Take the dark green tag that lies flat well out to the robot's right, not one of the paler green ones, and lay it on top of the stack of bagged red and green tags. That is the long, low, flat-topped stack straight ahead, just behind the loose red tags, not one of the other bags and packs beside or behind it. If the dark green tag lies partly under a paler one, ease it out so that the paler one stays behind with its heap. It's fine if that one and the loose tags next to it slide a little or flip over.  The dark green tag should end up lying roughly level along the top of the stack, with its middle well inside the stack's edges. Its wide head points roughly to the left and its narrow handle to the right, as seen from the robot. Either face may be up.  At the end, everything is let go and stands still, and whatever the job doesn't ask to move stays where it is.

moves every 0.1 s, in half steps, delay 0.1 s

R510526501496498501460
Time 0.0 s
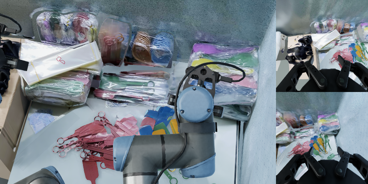C560 R540760390514588545596499473088 L405759425514588545597498475087

R521550503492496501460
R535586506484490502460
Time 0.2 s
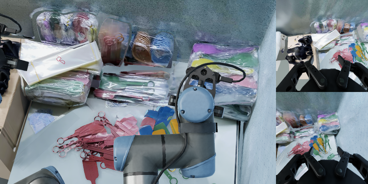C560 R541763390513589544596499473079 L405759425514588545597498475087

R541600507478486503462
R547618506472482504478
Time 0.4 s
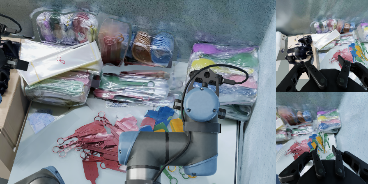C560 R544770391511591540597498477051 L405759425514588545597498475087

R549622506469482506485
R549628506467480506500
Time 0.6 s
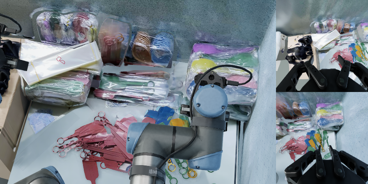C560 R549781391508594532598497482033 L405759425514588545597498475087

R549628506467480506500
R545626504468480504500
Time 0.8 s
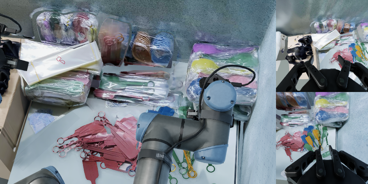C560 R553793392505597522599498489032 L405759425514588545597498475087

R540624501470482504500
R532614500476486503500
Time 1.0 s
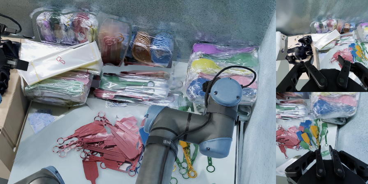C560 R557804392502599512600499495032 L405759425514588545597498475087

R528604498480488503500
R520586499488494502500
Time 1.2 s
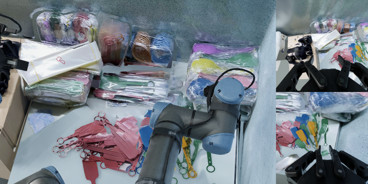C560 R560815392501600505600499500032 L405759425514588545597498475087

R516574498492496501500
R510542499
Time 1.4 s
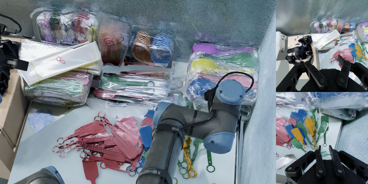C560 R562823392500600501600500502032 L405759425514588545597498475087

R506518499
hold
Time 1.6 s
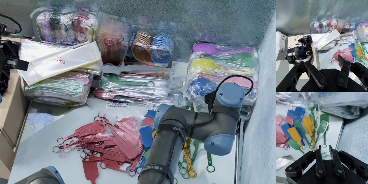C560 R563826392500600500600500502032 L405759425514588545597498475087

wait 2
R502536502
R502572504
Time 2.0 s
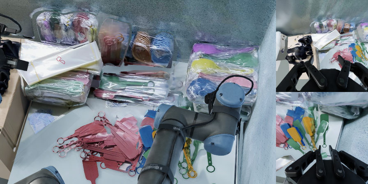C560 R563827392500600500600500502032 L405759425514588545597498475087

R502602502
R504602501
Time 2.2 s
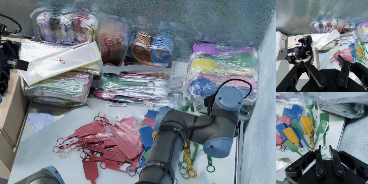C560 R563834392500600500600500502032 L405759425514588545597498475087

R504592499
R502580500
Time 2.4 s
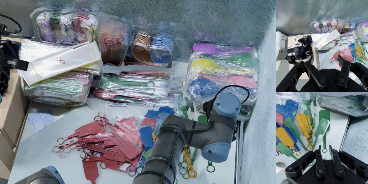C560 R564844393500600500600500502032 L405759425514588545597498475087

R500560500
R502548500
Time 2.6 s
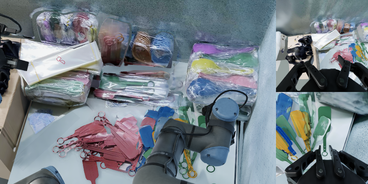C560 R564850393500600500600500502032 L405759425514588545597498475087

R502524500
R500510500
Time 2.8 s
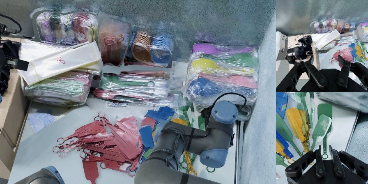C560 R564854393500600500600500502032 L405759425514588545597498475087

hold
hold
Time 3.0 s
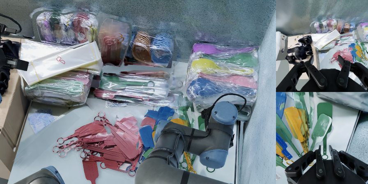C560 R564855393500600500600500502032 L405759425514588545597498475087

R500506498
R500510498
R500514500
R500514500
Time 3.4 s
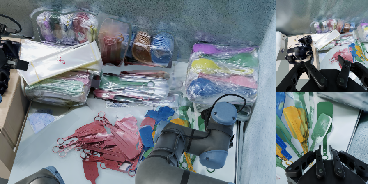C560 R564856393500600500600500502032 L405759425514588545597498475087

R500514500
R500510498
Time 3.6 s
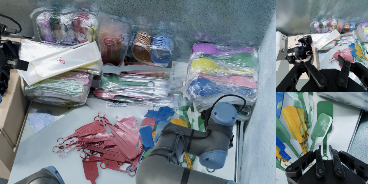C560 R564857393500600500600500502032 L405759425514588545597498475087

R500506498
hold
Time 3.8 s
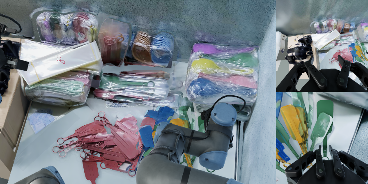C560 R564858393500600500600500502032 L405759425514588545597498475087

R500502500500500500468
R500502500500500500468
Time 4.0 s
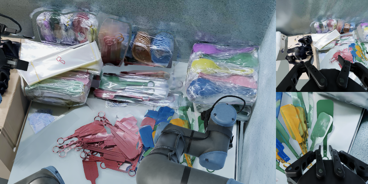C560 R564858393500600500600500502032 L405759425514588545597498475087

R500502500500500500468
R500500500500500500485
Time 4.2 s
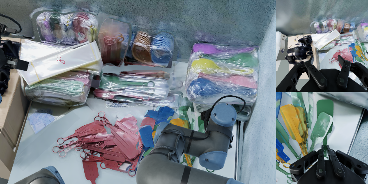C560 R564858393500600500600500502015 L405759425514588545597498475087

R500500500500500500486
R500500500500500500486
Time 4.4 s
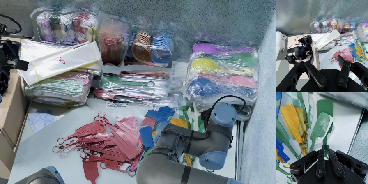C560 R564858393500600500600500502014 L405759425514588545597498475087

R500498498499500494486
R500494498498500488490
R499488496500500472490
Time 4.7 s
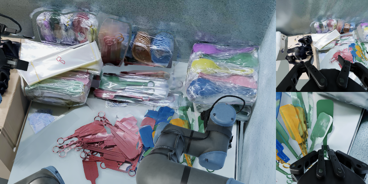C560 R564858393502600500600498502014 L405759425514588545597498475087

R501484494501500460490
R501482490501498447490
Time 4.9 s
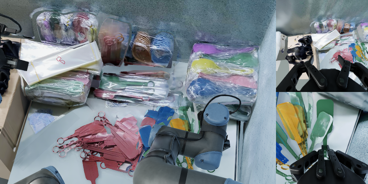C560 R564857392511599500599489502014 L405759425514588545597498475087

R500482488499498448490
R498480482497498448490
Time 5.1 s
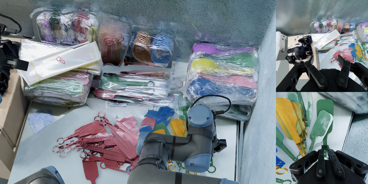C560 R564856391528596500596472503014 L405759425514588545597498475087

R499478476496500450490
R502476469490498457490
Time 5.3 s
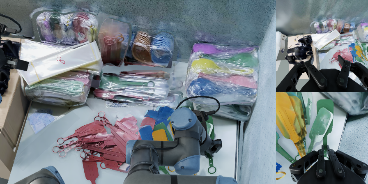C560 R564854389543590499590457504014 L405759425514588545597498475087

R506474465487498465490
R514474466485500480490
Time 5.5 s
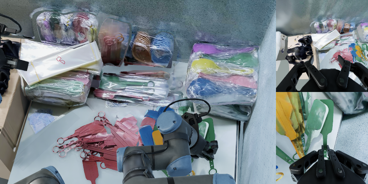C560 R564852386555583496583445506014 L405759425514588545597498475087

R522474465484504486490
R537478471485510496490
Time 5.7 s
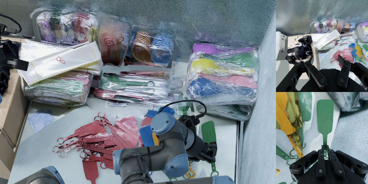C560 R566850383560579492580440509014 L405759425514588545597498475087

R545480476488514498490
R556486481490518501490
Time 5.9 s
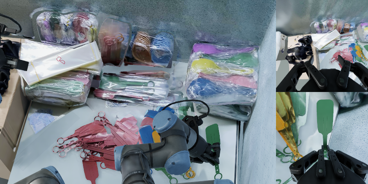C560 R569847380561578486579439509014 L405759425514588545597498475087

R556490483492520501490
R551494489494518501490
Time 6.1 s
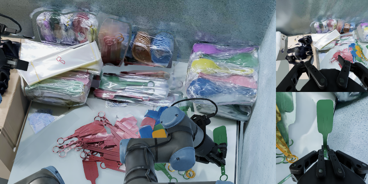C560 R574846379560577481579439506014 L405759425514588545597498475087

R539496493498514500490
R522500497498506500490
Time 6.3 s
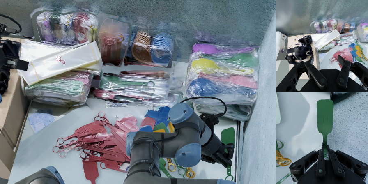C560 R579846378559577476580440502014 L405759425514588545597498475087

R510500497
hold
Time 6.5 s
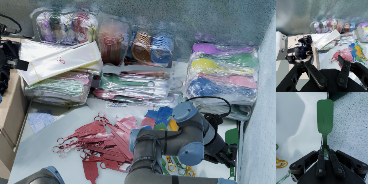C560 R581846377558577474580440501014 L405759425514588545597498475087

hold
hold
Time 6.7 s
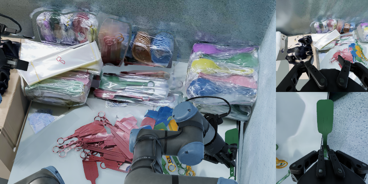C560 R581846377559577474580440501014 L405759425514588545597498475087

R482486502502494504490
R464474505503486506490
R433456513506472511490
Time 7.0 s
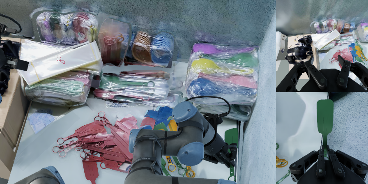C560 R579844378558578476580440503014 L405759425514588545597498475087

R418448519506464515490
R405446532505454522490
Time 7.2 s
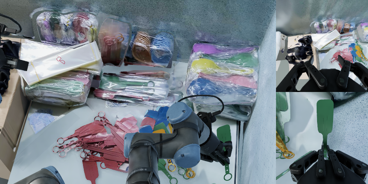C560 R573840379558580483582443509014 L405759425514588545597498475087

R405450543503448524490
R408462554501444526490
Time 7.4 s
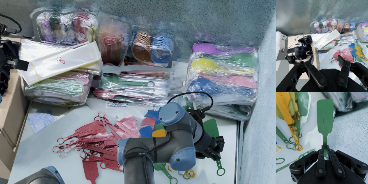C560 R565835382554584492583449521014 L405759425514588545597498475087

R415470559501446526490
R424482568497446525490
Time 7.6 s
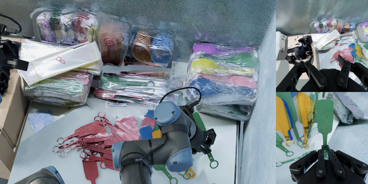C560 R557832387547588502582455535014 L405759425514588545597498475087

R429486572495446525490
R433492577493444525490
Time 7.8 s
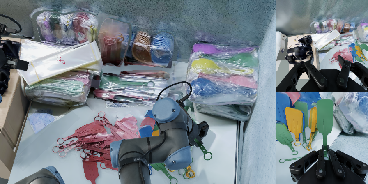C560 R550830393539592508578462550014 L405759425514588545597498475087

R435496577491444525490
R438500581489444522490
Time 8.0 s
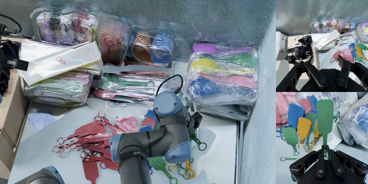C560 R544829400530595512571469564014 L405759425514588545597498475087

R438500581486446520490
R436500583484446520490
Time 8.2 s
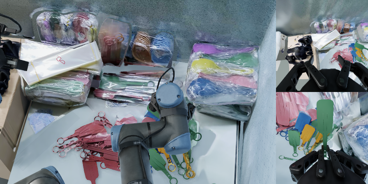C560 R538829408521597513560476577014 L405759425514588545597498475087

R434500583482446520490
R429500590482446518490
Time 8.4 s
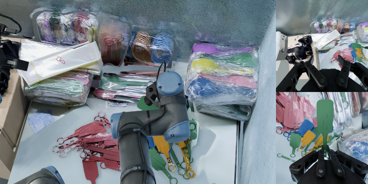C560 R532829415513599512547484587014 L405759425514588545597498475087

R424500597480446515490
R419502603483456512490
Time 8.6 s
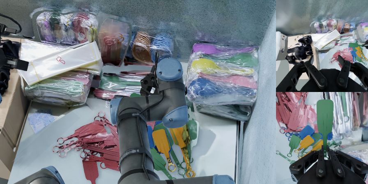C560 R526829424506600507532491594014 L405759425514588545597498475087

R417506606485468508490
R424518597493486505490
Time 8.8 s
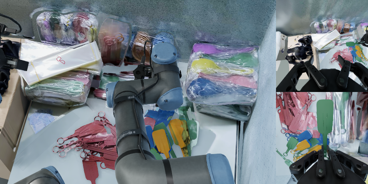C560 R519829434501600502519497598014 L405759425514588545597498475087

R432528585496494502490
R450538563
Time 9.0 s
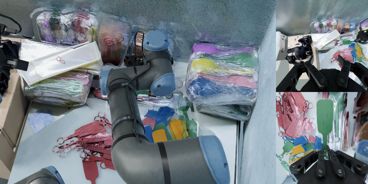C560 R512831442500600500514500599014 L405759425514588545597498475087

R460540552
R476538529
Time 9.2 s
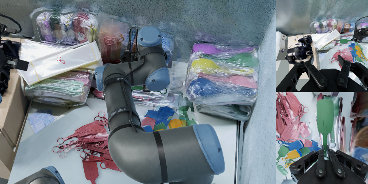C560 R508834448500600500514500599014 L405759425514588545597498475087

R482534518
R491522507
